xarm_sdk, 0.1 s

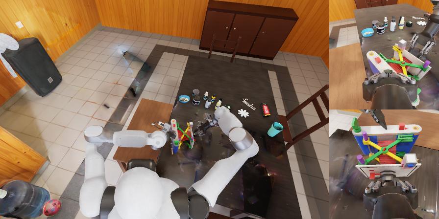R 528 -315 65, -5 51 -86, 100 7 -1, 36. L 511 -159 135, 60 -41 -69, -56 -83 1, 0. Camera -119 -62 1162, 63 -1 -77, 1 -100 2
right.set_servo_cartesian([527.8, -314.8, 65.0, -179.2, -30.8, 93.6])
right.set_gripper_position(341)
left.set_servo_cartesian([511.2, -158.6, 134.8, 179.6, -46.6, -34.1])
left.set_gripper_position(0)

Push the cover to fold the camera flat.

right.set_servo_cartesian([528.7, -323.5, 64.9, -179.2, -30.5, 93.2])
right.set_gripper_position(0)
left.set_servo_cartesian([507.6, -154.1, 122.0, 179.8, -44.9, -34.1])
